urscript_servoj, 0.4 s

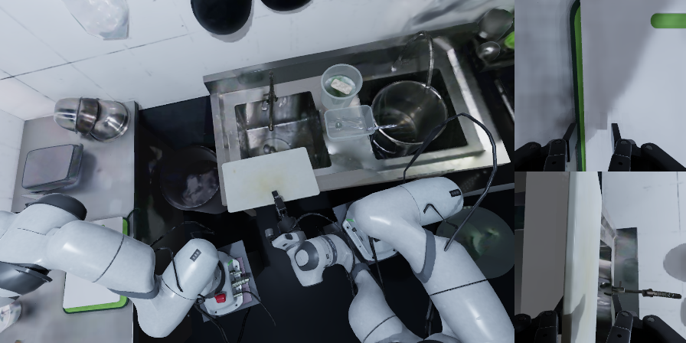R joints -3 -72 132 -156 -18 157 61, 197 -8 15, 97 6 -23, 23 -6 97, 48. L joints 37 46 37 -97 -33 125 100, 229 902 42, -3 -11 -99, -21 -97 11, 41. Camera 18 3 1024, 29 2 -96, -32 -94 -12
servoj([-0.0610, -1.2630, 2.3113, -2.7201, -0.3194, 2.7332, 1.0611]) # right
rq_move(117) # right
servoj([0.6522, 0.7990, 0.6501, -1.7003, -0.5782, 2.1817, 1.7530]) # left
rq_move(135) # left

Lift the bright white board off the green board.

servoj([-0.0421, -1.2448, 2.2808, -2.7620, -0.3456, 2.7651, 1.0332]) # right
rq_move(254) # right
